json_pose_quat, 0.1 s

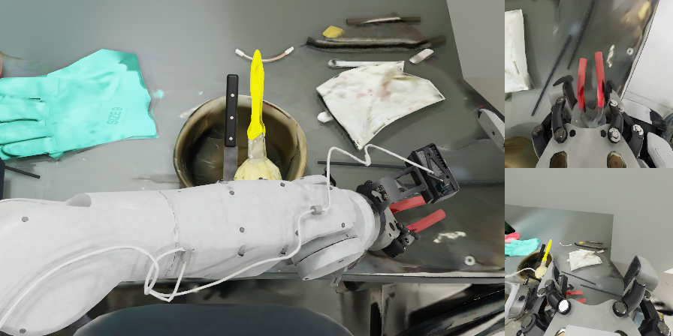R 460 -382 280, 94 24 -25, 25 -97 1, 120. L 391 -299 39, 25 -66 -71, -93 -37 1, 52. Camera 147 -7 875, 36 -9 -93, -4 -100 8
{"right": {"position": [0.460, -0.382, 0.280], "rotation": [0.073, -0.784, -0.104, -0.608], "gripper": 0.120}, "left": {"position": [0.391, -0.299, 0.039], "rotation": [0.218, 0.765, -0.519, 0.313], "gripper": 0.052}}

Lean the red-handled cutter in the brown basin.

{"right": {"position": [0.459, -0.382, 0.280]}, "left": {"position": [0.393, -0.296, 0.055], "rotation": [0.218, 0.765, -0.517, 0.316], "gripper": 0.012}}
